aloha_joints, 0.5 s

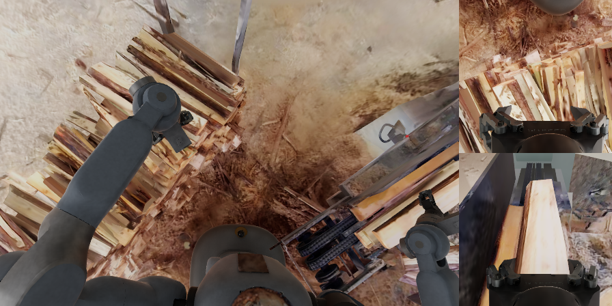R joints -143 31 107 127 118 -14 65, 305 -650 987, 44 -62 -65, -82 -57 -1, 79. L joints 78 68 -50 -96 -42 -25 66, 469 243 1130, 14 10 -98, -60 80 0, 94. Camera 220 59 1937, 23 1 -97, 4 -100 0
[1.364, 1.183, -0.878, -1.678, -0.730, -0.440, 1.157, 0.91, -2.495, 0.547, 1.865, 2.220, 2.063, -0.251, 1.131, 0.76]

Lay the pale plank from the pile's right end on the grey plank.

[1.364, 1.183, -0.878, -1.678, -0.730, -0.440, 1.157, 0.92, -2.523, 0.511, 1.708, 2.185, 1.958, -0.105, 1.058, 0.36]
